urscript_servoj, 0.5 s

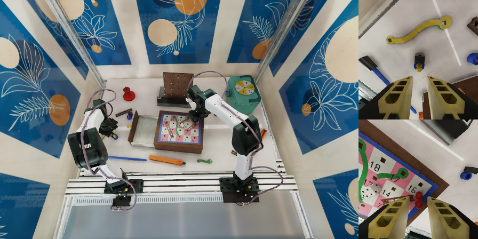R joints 32 110 95 -66 0 3, 340 -97 129, 13 7 -99, 48 -88 0, 31. L joints 17 96 65 -54 -3 -39, 292 401 76, 6 8 -99, 85 -53 0, 24. Camera -146 7 973, 50 0 -87, -2 -100 -1
servoj([0.5600, 1.9227, 1.6551, -1.1439, 0.0052, 0.0448]) # right
rq_move(171) # right
servoj([0.3001, 1.6789, 1.1358, -0.9410, -0.0583, -0.6880]) # left
rq_move(190) # left

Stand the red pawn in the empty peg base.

servoj([0.5576, 1.9090, 1.6328, -1.1329, 0.0043, 0.0425]) # right
rq_move(172) # right
rq_move(189) # left
